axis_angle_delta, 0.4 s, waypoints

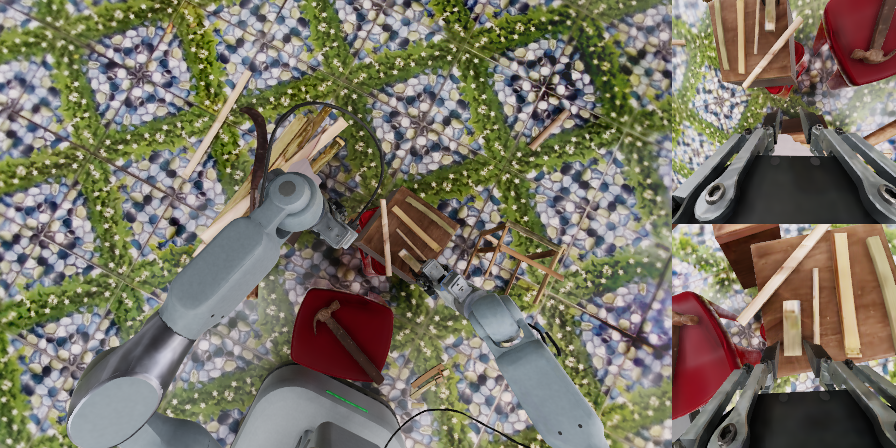R 554 27 403, 13 40 -91, 95 -31 0, 36. L 557 287 540, 6 -28 -96, -96 23 -12, 28. Camera 509 282 1317, 6 2 -100, 44 -90 1

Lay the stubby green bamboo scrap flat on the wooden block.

right position: -0.2 -0.9 3.7; rotation: -0.36 -0.87 0.34 0.4; gripper: 3.7
left position: 0.0 0.0 0.0; rotation: 0.94 -0.34 0.02 0.1; gripper: 2.8
